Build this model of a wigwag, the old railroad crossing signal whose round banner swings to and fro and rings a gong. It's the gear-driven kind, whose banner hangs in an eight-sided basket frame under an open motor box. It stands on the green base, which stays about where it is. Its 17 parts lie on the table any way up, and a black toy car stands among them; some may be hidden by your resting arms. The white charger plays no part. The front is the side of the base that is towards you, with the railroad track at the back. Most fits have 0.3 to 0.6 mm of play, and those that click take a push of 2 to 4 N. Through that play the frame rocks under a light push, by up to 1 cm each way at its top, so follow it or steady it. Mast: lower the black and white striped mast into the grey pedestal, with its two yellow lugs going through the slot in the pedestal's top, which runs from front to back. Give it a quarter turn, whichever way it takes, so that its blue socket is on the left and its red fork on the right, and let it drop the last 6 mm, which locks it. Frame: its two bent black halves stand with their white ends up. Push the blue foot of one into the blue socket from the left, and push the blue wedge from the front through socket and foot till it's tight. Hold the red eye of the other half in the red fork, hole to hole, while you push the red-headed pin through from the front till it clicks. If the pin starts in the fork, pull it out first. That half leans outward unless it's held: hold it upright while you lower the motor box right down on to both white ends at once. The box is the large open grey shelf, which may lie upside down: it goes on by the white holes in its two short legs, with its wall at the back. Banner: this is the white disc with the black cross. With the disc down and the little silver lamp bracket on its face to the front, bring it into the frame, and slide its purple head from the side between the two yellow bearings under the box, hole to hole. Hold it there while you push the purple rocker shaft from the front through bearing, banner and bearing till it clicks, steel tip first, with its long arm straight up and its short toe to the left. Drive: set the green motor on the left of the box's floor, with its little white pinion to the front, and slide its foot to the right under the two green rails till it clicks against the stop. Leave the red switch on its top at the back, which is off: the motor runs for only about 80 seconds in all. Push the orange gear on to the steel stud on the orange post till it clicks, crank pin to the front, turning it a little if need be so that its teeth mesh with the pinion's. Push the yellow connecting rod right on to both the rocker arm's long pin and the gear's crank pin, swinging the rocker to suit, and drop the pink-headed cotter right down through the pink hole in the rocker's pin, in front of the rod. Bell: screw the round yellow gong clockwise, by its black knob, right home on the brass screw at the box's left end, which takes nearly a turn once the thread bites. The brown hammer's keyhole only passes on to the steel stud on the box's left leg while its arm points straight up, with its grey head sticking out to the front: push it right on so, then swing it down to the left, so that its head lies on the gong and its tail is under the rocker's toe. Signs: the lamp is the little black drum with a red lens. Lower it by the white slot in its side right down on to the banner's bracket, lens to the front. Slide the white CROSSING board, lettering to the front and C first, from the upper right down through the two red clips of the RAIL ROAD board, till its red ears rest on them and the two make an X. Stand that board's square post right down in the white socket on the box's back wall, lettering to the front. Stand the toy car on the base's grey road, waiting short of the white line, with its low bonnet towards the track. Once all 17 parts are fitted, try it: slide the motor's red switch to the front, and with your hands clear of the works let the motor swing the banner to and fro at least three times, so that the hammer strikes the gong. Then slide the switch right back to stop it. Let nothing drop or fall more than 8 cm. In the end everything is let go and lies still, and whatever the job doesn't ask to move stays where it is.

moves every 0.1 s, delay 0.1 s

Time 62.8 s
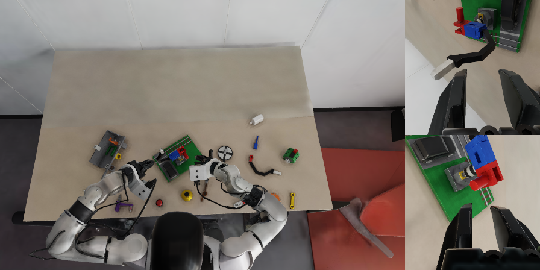C567 R497743326443568547498442581018e559715275 L463724316544575550430564467030e413687258

R506514506486509505500 L529519503503501498500
R505513506487509505500 L529520504503500498500
R506514506487510505500 L526520510504497498500
R506516506486510504500 L525521514504495498500
R505515505487509504500 L521519515504495499500
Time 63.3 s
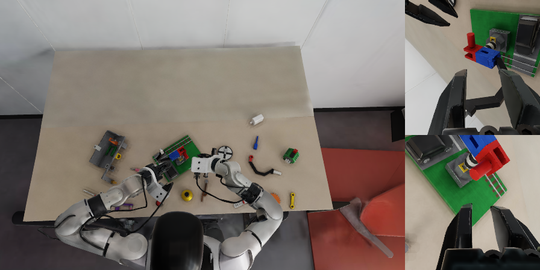C567 R498748329444572542513458590018e556717276 L476733318548571551433567469030e416693269

R505516507486510505500 L518519519504493499500e515527531
R504515508486510505500 L517520521503491500500e518529530
R504513507487509504500 L514514520504492500500
R503512508488508504500 L507507523505491500500
R502512507489508504500 L505511517503493501500
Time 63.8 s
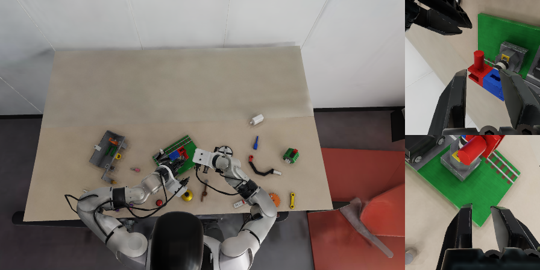C567 R500753331444575536527475593018e553719278 L485741324544570556437569464030e422702281

R502512507490508504500 L507511515502495501500
R502509506492506503500 L504508513502496501500
R501507506493505503500 L502504508502498501500
R500507505493504503500 L501500504
R500507504494504503500 L501497502
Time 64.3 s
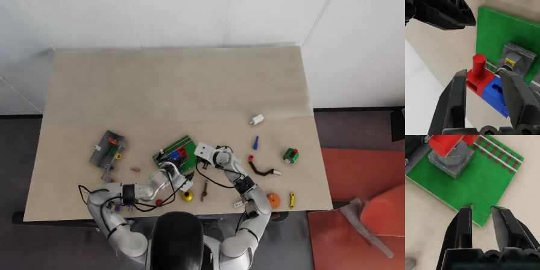C567 R500758334444577532537489592018e549721280 L487746329539570559439568459030e427706285

R500507504494504503500 L502496501
R499506504494504503500 L503496500
R499505505494503503500 L502496500
R499504503496502502500 L503497500
R500502501 L502498500
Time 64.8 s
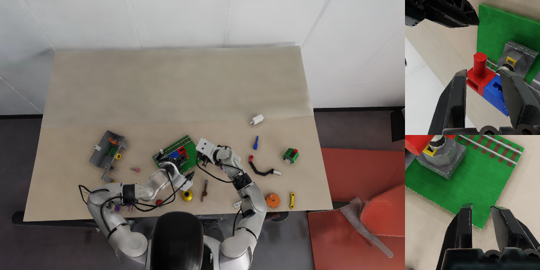C567 R500761337443577529544499590018e546721282 L487746329539570560439569460030e427706285

L501498500
R498499499
R498499499
R498499499
R498499499
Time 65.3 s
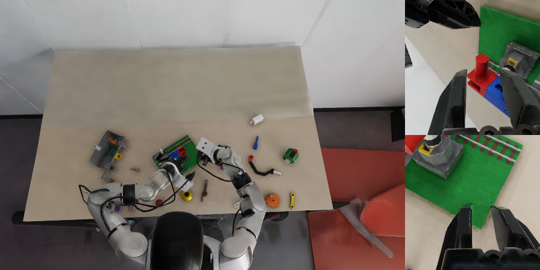C567 R500761337443577528544500590018e545721282 L487746329540569560439569461030e427707285

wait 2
L500501502
L501503503500500499500
L502505505
L503507505500500498500
L502508504
L502508504499500498500
L503508504
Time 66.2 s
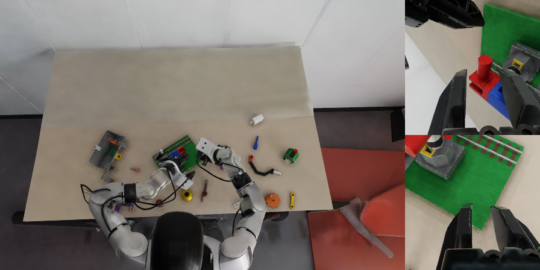C567 R500761337443577528544500590018e545721282 L488747332541567561440571462030e428708286

L503507503
L503507503
L502507503
L502507502
L502507502
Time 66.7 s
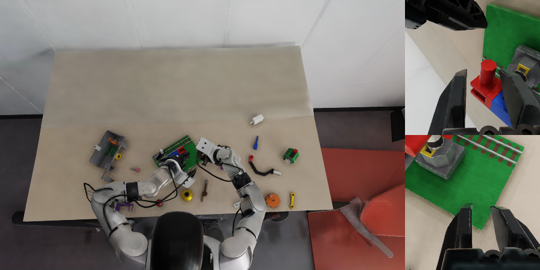C567 R500761337443577528544500590018e545721282 L489749333542567561441571463030e429709286

L502506501
L501506500
L500505499
L500504499
L501503499
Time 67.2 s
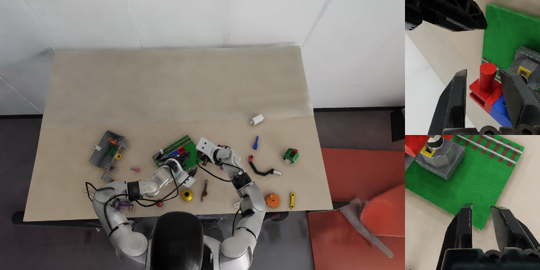C567 R500761337443577528544500590018e545721282 L490750334542567561441571462030e430709287

L500503499
L500502499
hold
hold
hold
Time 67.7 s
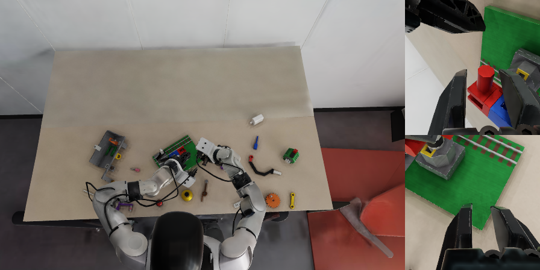C567 R500761337443577528544500590018e545721282 L490750334542568560441571462030e430709287

L500500500500500499470
L500500500500500499470
L500499501500500499484
L500499501500500500487
L500499500500500500487
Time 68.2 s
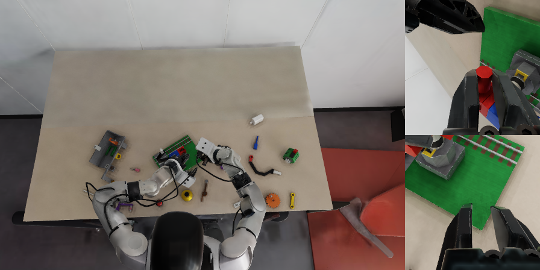C567 R500761337443577528544500590018e545721282 L490751334542568560441571461013e430710287

L500499500500500500487
hold
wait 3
R500503500500500500488
R500506500500500500488
R500507500500500500495
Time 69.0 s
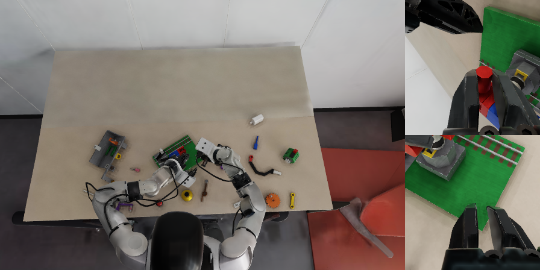C567 R499761337442577528544500590007e545721282 L490751334542568560441571461013e430710287

R502509500
R503511499
R503509499
R502509499
R502509499
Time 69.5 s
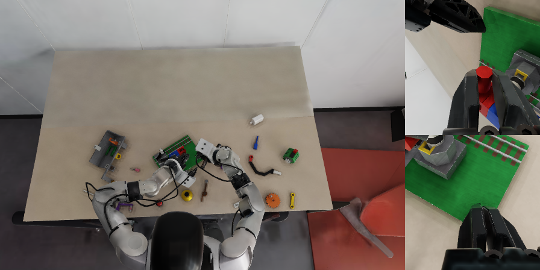C567 R499763337441576528543500590002e544722282 L490751334542568560441571461013e430710287

R502509499
R503508499
R503507499
R503507499
R503507499
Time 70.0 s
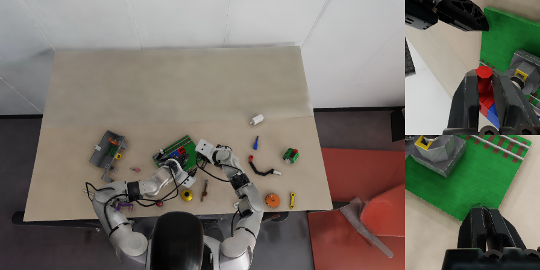C567 R499765337442576528543500590002e544723282 L490751333542568560441571461013e430710287

R502507499
R503506498
R503506498
R503505498
R503504499
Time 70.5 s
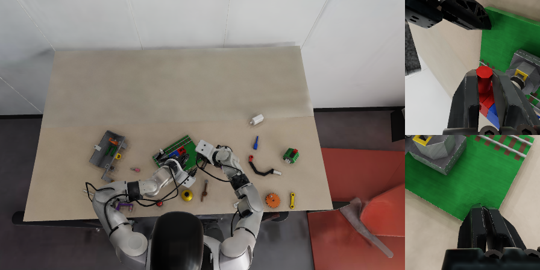C567 R499766337441576528543500590002e543723282 L490751333542568560441571461013e430710287

R503504499
R503504499
R503504499
R503503499
R502502500
R502501500
R502502500
R502501500
R502501500
hold
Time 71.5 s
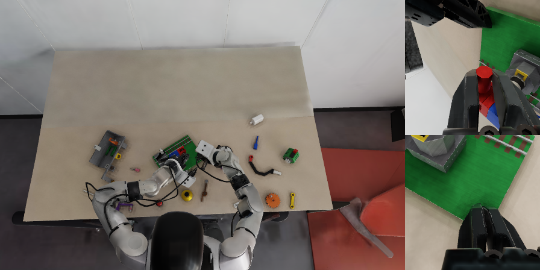C567 R499767336442576528543500590002e544723281 L490751333542568560441571461013e430710287

hold
hold
hold
R500500500
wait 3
R500502499
R501504498
R502506497
R503508496
R504509496
R505511495
R505513494
R506514493
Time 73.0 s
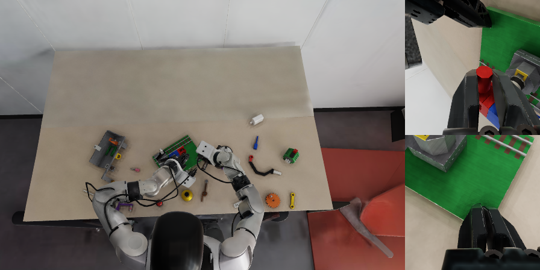C567 R500767336440575529542498591002e544724281 L490751333542568560441571461013e430710287

R506514493497501498500
R506514493497501498500
R505514493496501498500
R505513493496501498500
R505513493496502498500
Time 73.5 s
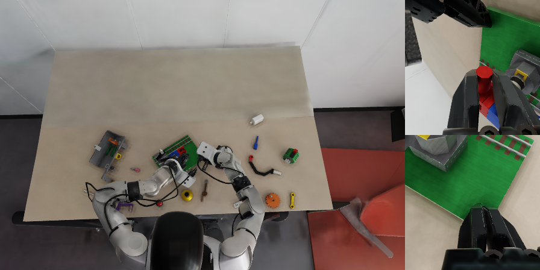C567 R500767336439574530541497591002e545724280 L490751333542568560441571461013e430710287

R505513493496502498500
R505513493496502498500
R506514493496502498500
R506514494496502498500
R505514493495501498500
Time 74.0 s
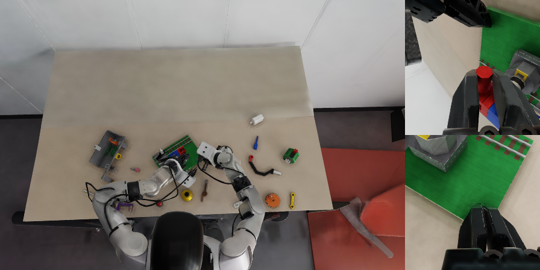C567 R500767336439573531542497591002e545724280 L490751333542568560441571461013e430710287

R505514493495501498500
R505513493495502497500
R505513494496502497500
R505513493496502497500
R505513494496501498500
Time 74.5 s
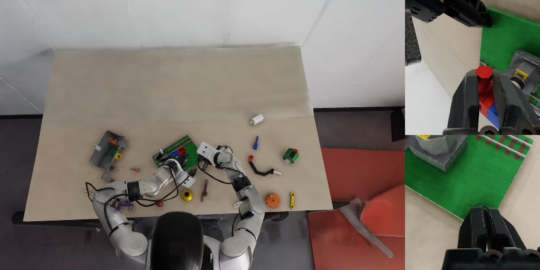C567 R500767336439573530542497591002e545724280 L490751333542568560441571461013e430710287

R505513494496501498500
R505513493496501498500 L501500499
R505513493496502497500 L502500498
R505513494496502497500 L503500497
R506514494496502497500 L504500496
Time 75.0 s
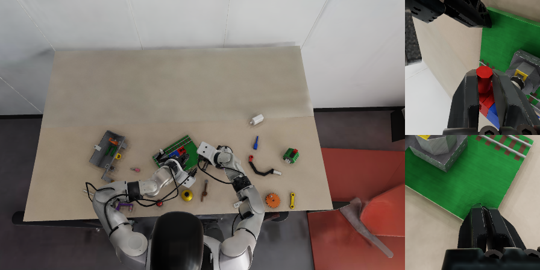C567 R500767336439573530541497591002e545724280 L490751333542568560442571461013e430710287

R505514493496502498500 L504500495
R505513493496502498500 L505500493
R505513493496502498500 L506500492
R505513493495501498500 L500500500500500500490
R505513494495502498500 L500500500
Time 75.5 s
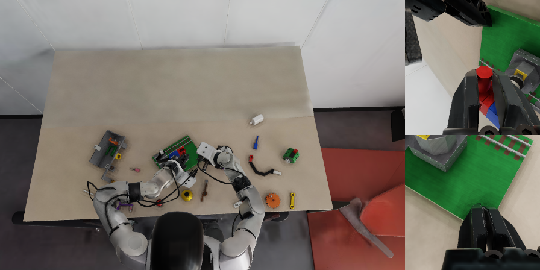C567 R499767336439573530541497591002e545725280 L490750333540568562442571460013e431710287

R505514494496502497500
R505513494496502497500
R505513494496502497500
R505513494496502498500
R505513494496502498500
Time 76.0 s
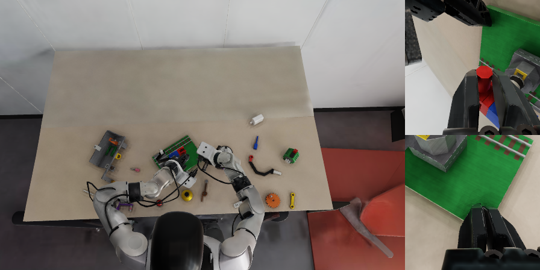C567 R499767336439573530541497591002e545724280 L490750333541568562442571460013e430710287

R505513494496502498500 L502500498
R505513494496502497500 L503500497
R505513494496502497500 L504500495
R505514494496502498500 L505500494
R505513494496501498500 L505501493
R505513494496501498500 L506500492
R505513494496502497500 L507500491
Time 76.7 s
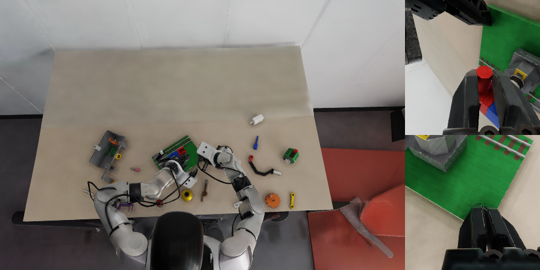C567 R499767336439573530541497591002e545724280 L490750333539567563443571459013e431710287

R506513494496502497500 L508500491
R506513494496502497500 L509501490
R506513495496502497500 L510500489499503500490
R506513495496502497500 L510500490499504500490
R506513495497503497500 L509501491499504500490
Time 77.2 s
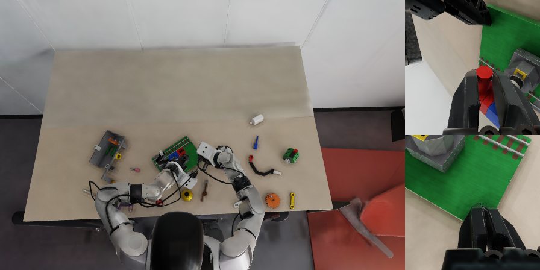C567 R499767336439573529541498591001e545724280 L489750332537568564444571458013e431711287

R506513496497503497500 L509500492500505500490
R506513496497502497500 L509500492500504500490
R506513495496502498500 L509501492499505500490
R506513495497502498505 L509500492499504500490
R506513495497503497505 L509500492499505500490
